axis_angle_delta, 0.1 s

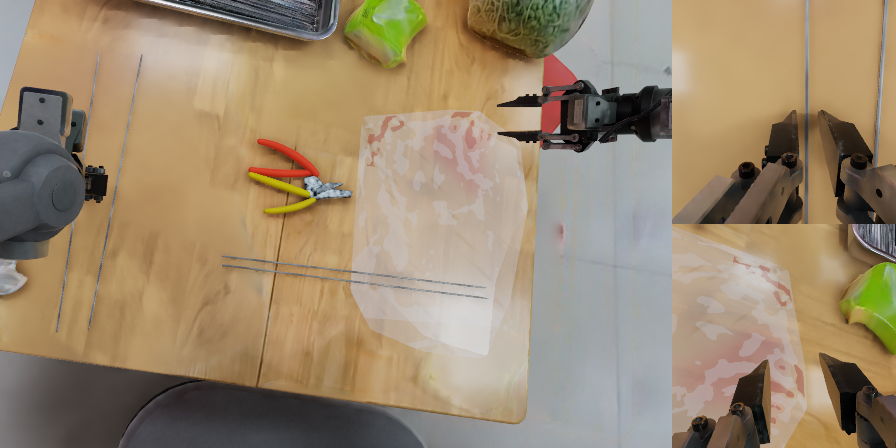R 533 -145 104, 11 67 -73, 87 29 40, 36. L 351 394 11, 35 4 -93, 11 -99 0, 15. Camera 103 228 848, 29 -20 -94, 14 -96 25

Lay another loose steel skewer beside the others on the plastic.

right gripper: 3.5
left position: 0.0 0.0 0.0; rotation: 0.01 0.93 -0.38 0.1; gripper: 1.6
